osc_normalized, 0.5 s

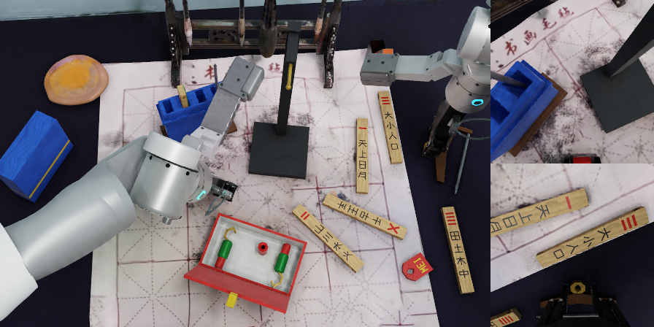R 541 -269 19, 0 -1 -100, 91 -41 0, 28. L 494 77 15, 33 -19 -92, -50 -87 0, 31. Camera 164 52 808, 41 -3 -91, -6 -100 0

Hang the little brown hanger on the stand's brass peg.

[-0.001, 0.000, -0.045, 0.000, 0.000, 0.000, 0.30, 0.000, 0.000, 0.000, 0.000, 0.000, 0.000, 0.15]
